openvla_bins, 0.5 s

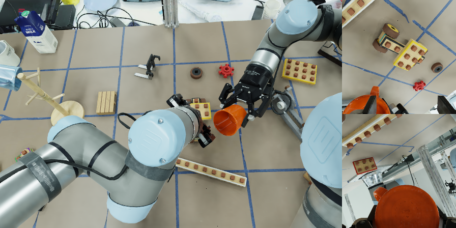R 174 18 629, -50 86 -9, 70 35 -62, 69. L 72 7 600, 31 -9 95, -62 -77 13, 81. Camera 802, -5 -42 -91

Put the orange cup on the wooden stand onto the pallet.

128 128 128 128 128 128 83 147 135 122 135 130 138 235
